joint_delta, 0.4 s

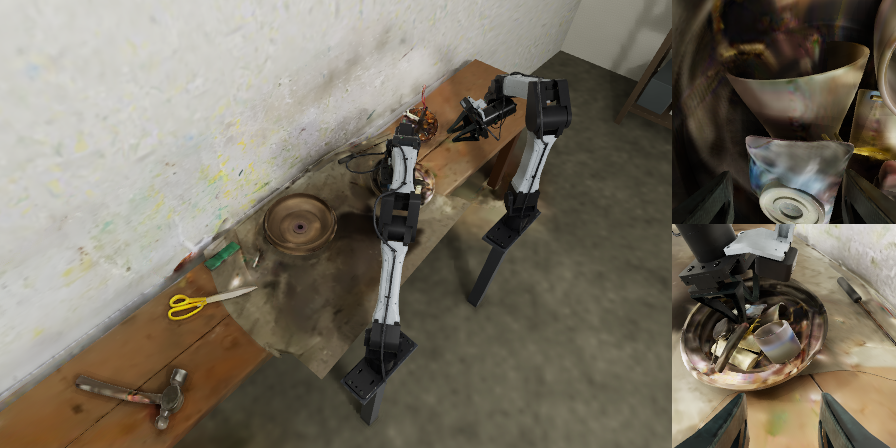R joints -39 99 68 -80 -64 -113, 290 -346 159, 44 80 -41, 88 -48 0, 37. L joints -54 148 141 -68 -3 -11, 341 -134 49, 20 -18 -96, -67 -75 0, 57. Camera -227 701 1182, 42 -42 -80, -71 -70 0

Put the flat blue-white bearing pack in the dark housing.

R500500500500500500499 L505490489509500497499
